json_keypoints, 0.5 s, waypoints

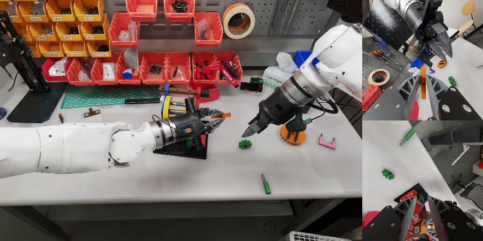R 499 -107 188, -6 48 -88, -81 49 32, 24. L 534 -33 205, 50 -86 -11, -61 -27 -75, 11. Camera 85 38 672, 67 7 -74, 10 -99 0
{"right": {"points": [505.8, -164.2, 293.6, 516.9, -117.6, 181.4, 480.9, -95.9, 195.6]}, "left": {"points": [474.0, 70.2, 218.0, 524.9, -36.8, 193.4, 543.9, -28.6, 216.6]}}

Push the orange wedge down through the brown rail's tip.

{"right": {"points": [473.4, -136.6, 313.4, 517.2, -98.5, 206.1, 476.4, -81.4, 204.6]}, "left": {"points": [474.0, 70.1, 218.0, 528.6, -35.2, 197.5, 540.8, -29.9, 212.4]}}
